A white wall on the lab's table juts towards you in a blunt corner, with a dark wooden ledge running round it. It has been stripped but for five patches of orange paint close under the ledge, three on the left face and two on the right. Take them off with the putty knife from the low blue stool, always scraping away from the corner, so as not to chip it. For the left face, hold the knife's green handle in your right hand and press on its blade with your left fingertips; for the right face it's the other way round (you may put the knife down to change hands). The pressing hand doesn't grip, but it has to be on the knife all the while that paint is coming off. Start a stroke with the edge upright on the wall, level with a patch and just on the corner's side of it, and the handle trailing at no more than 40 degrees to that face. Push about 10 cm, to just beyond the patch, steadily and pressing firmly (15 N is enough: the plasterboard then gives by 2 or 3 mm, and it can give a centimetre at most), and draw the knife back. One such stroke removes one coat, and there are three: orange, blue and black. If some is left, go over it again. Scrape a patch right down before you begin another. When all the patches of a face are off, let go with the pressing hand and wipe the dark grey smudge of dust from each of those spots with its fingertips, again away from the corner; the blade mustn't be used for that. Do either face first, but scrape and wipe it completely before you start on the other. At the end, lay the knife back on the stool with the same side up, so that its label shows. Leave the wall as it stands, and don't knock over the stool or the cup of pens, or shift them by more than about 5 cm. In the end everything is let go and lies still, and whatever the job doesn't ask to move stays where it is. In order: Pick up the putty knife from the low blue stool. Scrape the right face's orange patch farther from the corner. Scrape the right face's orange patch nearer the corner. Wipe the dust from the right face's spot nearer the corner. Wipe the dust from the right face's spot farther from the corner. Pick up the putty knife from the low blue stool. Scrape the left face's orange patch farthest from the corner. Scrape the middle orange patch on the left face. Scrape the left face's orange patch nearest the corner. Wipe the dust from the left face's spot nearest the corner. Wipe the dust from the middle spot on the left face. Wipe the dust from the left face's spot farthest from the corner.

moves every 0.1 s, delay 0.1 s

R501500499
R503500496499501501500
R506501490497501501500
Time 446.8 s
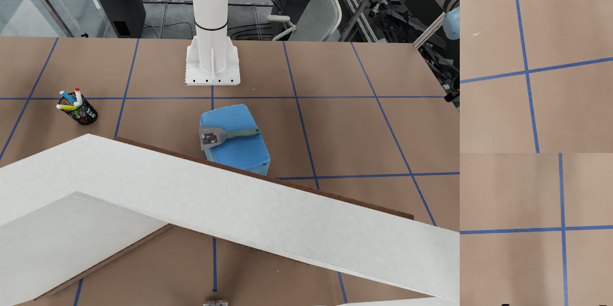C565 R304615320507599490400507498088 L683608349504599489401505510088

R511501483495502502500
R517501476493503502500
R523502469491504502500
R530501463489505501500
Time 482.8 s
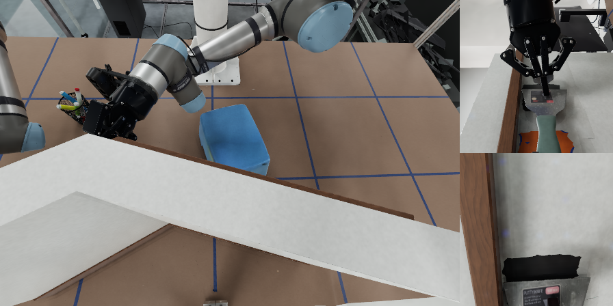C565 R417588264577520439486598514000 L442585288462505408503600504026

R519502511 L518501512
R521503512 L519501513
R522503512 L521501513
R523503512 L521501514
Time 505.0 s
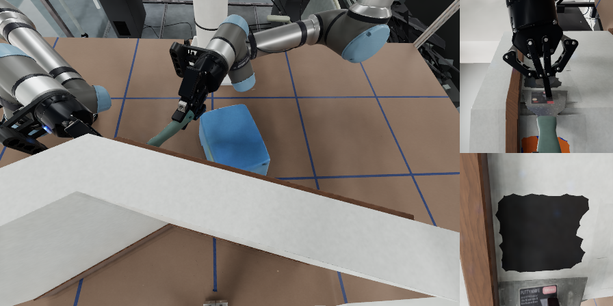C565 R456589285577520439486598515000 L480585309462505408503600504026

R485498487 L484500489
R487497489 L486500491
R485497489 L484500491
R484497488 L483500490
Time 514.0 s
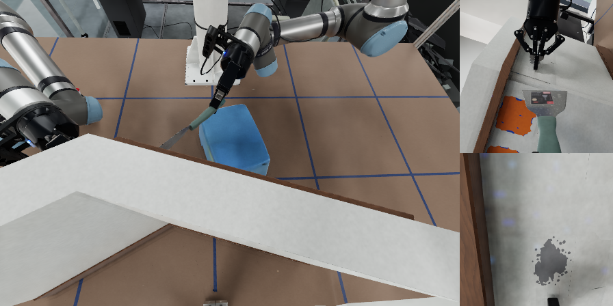C565 R450590279577520439486598515000 L497594326461514409478594524026

R485500490 L512513508510499512490
R484500489 L512514508511499513490
R483500489 L512515508511499513490
R481500488 L513516509512499514490
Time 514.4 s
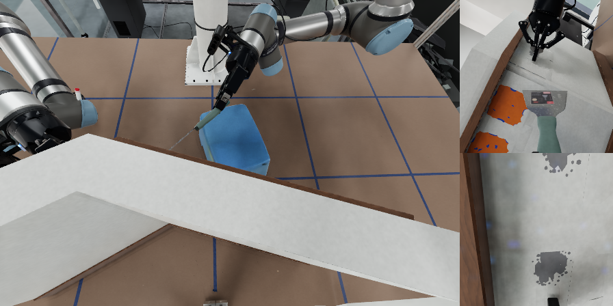C565 R447590277577520439486598515000 L500597328460518410468589533026

R484500489 L511513508510499512490
R483500489 L512514508510499513490
R482500488 L512514508511499513490
R481500487 L513516509512499514490
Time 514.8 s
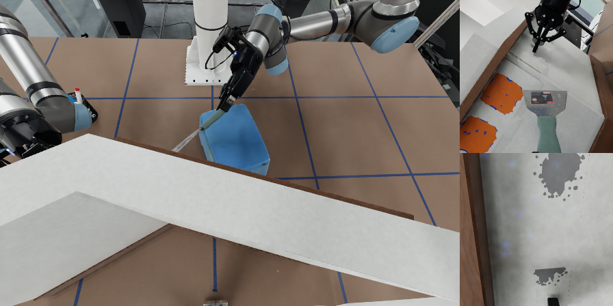C565 R443590274577520439486598515000 L503601330458523412457581541026

R483500489 L511513508510499512490
R483501489 L512514508510499512490
R482501489 L512514508511499513490
R481501488 L513515509512499514490
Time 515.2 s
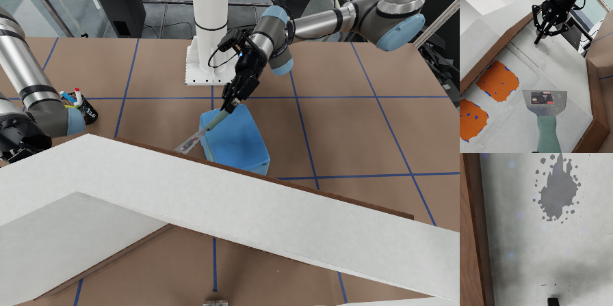C565 R439590272577520439486598514000 L506605333456526414449572547026

R484501489 L511512507510499512490
R485500493 L512513507510499513490
R486501498 L513513507510499513490
R487500501 L514514508511499514490
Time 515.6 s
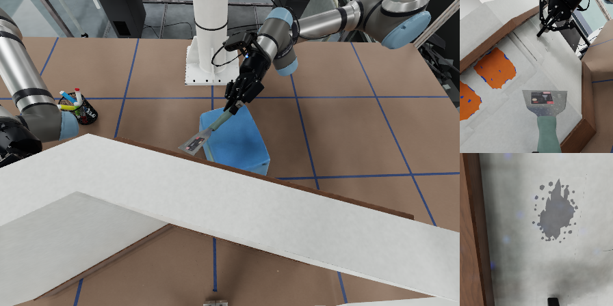C565 R435590270577520439486598514000 L508609335454529416442561553026

R487500502 L512512507510499512490
R485501498 L511510506509499511490
R484501494 L510509505508499510490
R482502491 L510508504508499510490
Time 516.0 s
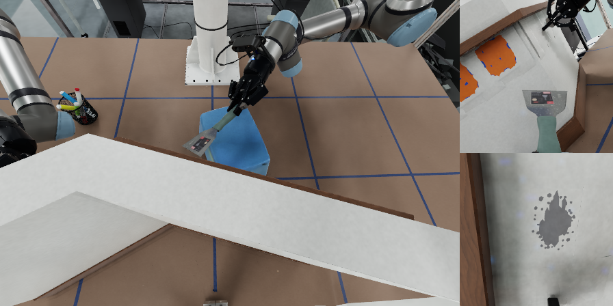C565 R433589270577520439486598514000 L511612337451531418436550558026

R479503487 L509508504507499510490
R479502486 L509508504507499510490
R480501486 L509508504507499509490
R484501489 L511511505508499510490
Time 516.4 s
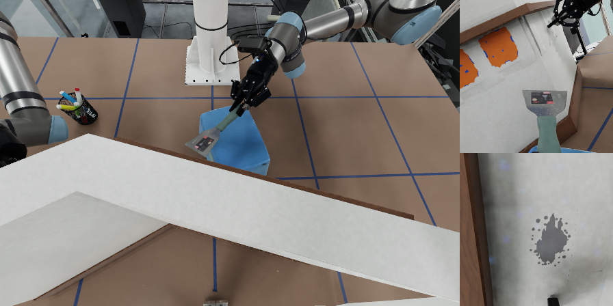C565 R429590268577520439486598515000 L512614338449532420432542560026

R489501491 L512513506510499511490
R493501492 L514515507511499513490
R496500494 L512513506510499512490
R497500494 L513513506510499512490
